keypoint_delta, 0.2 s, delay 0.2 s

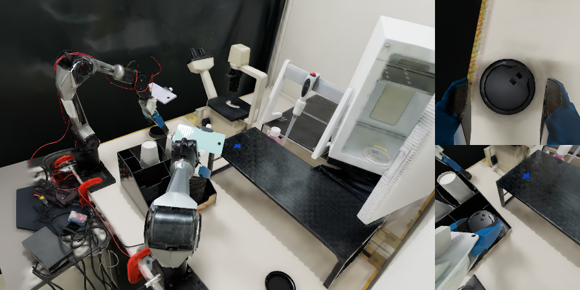R 4 705 775, 12 72 68, 98 0 -18, 82. L -185 810 1176, 28 90 35, 78 0 -63, 97. Camera 847, 7 60 80, 99 -12 0

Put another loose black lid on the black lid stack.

R500506504504505494495504496 L502514502492503497501503490
